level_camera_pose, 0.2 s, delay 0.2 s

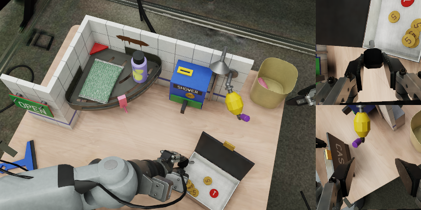R 337 729 365, -54 83 15, 70 35 62, 59. L 66 892 247, 50 78 37, -26 54 -80, 26. Camera 994, 0 90 43, 100 0 0
R584682341446583515570535562059 L517723312550578537474554420026

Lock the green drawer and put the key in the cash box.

R584682341446583515570535562060 L525737312550579536471554421000
